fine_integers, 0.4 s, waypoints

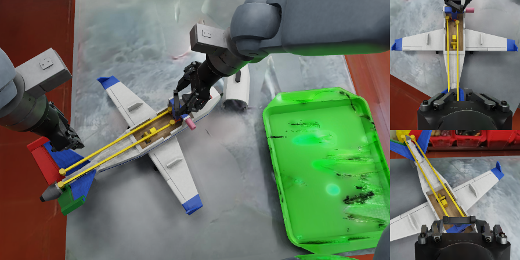R 505 -78 147, 15 48 -86, 95 -30 0, 60. L 444 150 245, 4 -16 -99, -98 -20 -1, 13. Camera 113 41 900, 38 -16 -91, -38 -92 0
50524,-7816,14694,-22320,-16280,-6027,5974,44432,15047,24512,23547,-19146,2048,1316

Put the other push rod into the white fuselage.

50377,-7877,14794,-23118,-15382,-6255,1890,44445,15050,24503,23567,-19141,2047,1345
